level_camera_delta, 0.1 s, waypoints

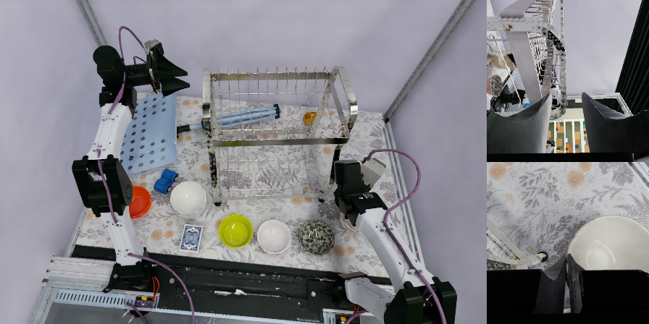R 359 816 390, 50 64 58, 75 2 -66, 4. L -149 537 592, 98 -3 17, -3 -100 1, 38. Camera 954, 2 85 52, 100 -2 0

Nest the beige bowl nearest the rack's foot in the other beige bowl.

R509503494494503494496 L500500500500501500501
